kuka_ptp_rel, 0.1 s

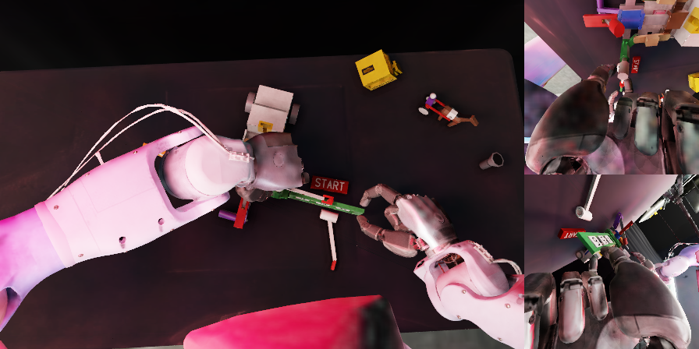R joints 24 -80 21 121 -85 -41 -8, 325 -174 106, 29 69 -66, -93 38 -1, 17, tips -49 -75 197, -45 -99 196, -28 -75 101, -8 -76 93, 11 -84 84. L joints 97 -34 -16 99 -118 12 19, 380 -21 167, 2 -3 -100, 40 -92 3, 27, tips -48 77 195, -46 113 194, -28 79 97, -7 80 91, 12 87 82. Camera 240 24 946, 20 -2 -98, -11 -99 0

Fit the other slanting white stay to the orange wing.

R: PTP_REL {A1 0.01, A2 -0.53, A3 0.10, A4 0.25, A5 0.23, A6 -0.06, A7 0.19}
R: GRIP(19.7)
L: PTP_REL {A1 0.18, A2 -1.45, A3 0.13, A4 1.31, A5 0.41, A6 0.03, A7 0.03}
L: GRIP(37.8)
L: SET_thumb({thumb_x -1.0, thumb_y -2.1, thumb_z 0.7})
L: SET_index({index_x -1.2, index_y 3.4, index_z 1.1})
